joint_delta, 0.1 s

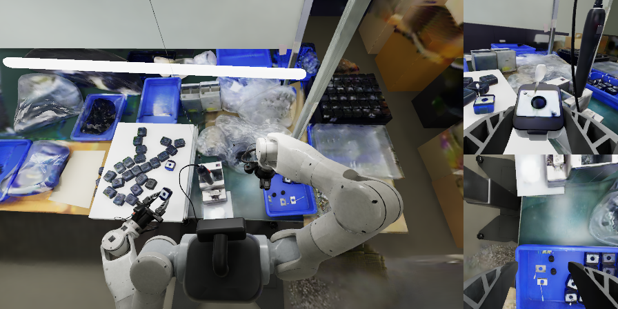R joints 77 -65 -72 -122 79 25 54, 289 -162 317, -8 6 -99, 100 1 -8, 55. L joints 142 -73 -135 -127 -35 10 -60, 271 270 228, 77 -61 -21, -60 -79 10, 44. Camera -21 -28 1197, 45 -1 -89, -5 -100 -1

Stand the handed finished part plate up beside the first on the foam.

L378517607529626622616486
